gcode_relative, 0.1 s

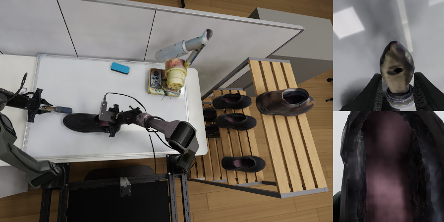R 233 70 96, 10 53 -85, 99 -14 3, 75. L 324 357 57, 7 -50 -87, 95 -23 20, 25. Camera 2 7 1057, 27 -25 -93, -9 -97 24

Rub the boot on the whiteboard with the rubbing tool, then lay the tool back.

T1 G91 G1 X0.0 Y0.0 Z0.0 A0.0 B0.0 C0.0 S34.7
T2 G91 G1 X8.4 Y-2.7 Z7.9 A0.1 B-0.3 C1.0 S0.0
